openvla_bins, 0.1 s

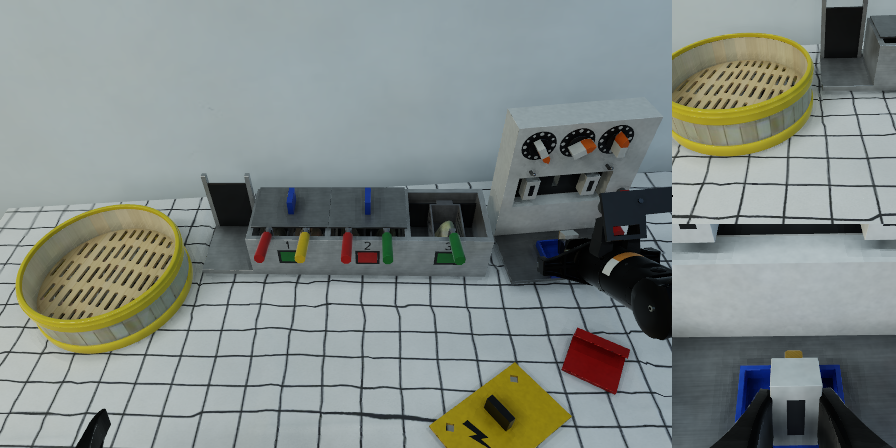R 328 31 683, -1 -21 98, 100 -8 -1, 19. L -253 174 411, 2 -48 88, 100 -1 -3, 100. Camera 564, -5 -71 -70

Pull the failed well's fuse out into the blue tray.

128 128 128 128 128 127 0 128 128 128 128 128 128 255
